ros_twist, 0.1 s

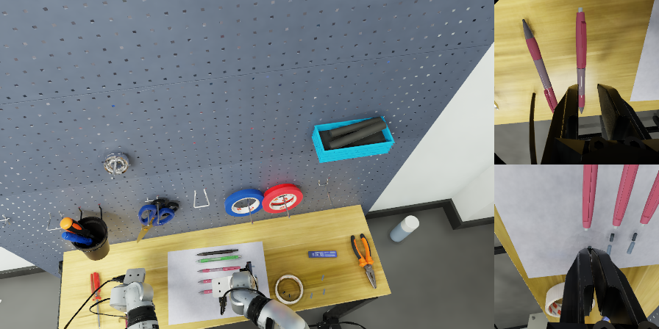R 283 -57 32, 15 -10 -98, 99 7 15, 3. L 238 242 40, 0 -2 -100, 1 -100 2, 19. Camera 73 -33 1132, 49 -3 -87, -5 -100 1

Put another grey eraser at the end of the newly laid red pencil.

right_twist: {linear: {x: 0.000, y: 0.000, z: 0.000}, angular: {x: 0.01, y: 0.02, z: 0.01}}
right_gripper: {position: 0.000}
left_twist: {linear: {x: 0.002, y: -0.003, z: -0.005}, angular: {x: -0.02, y: 0.00, z: -0.01}}
left_gripper: {position: 0.020}
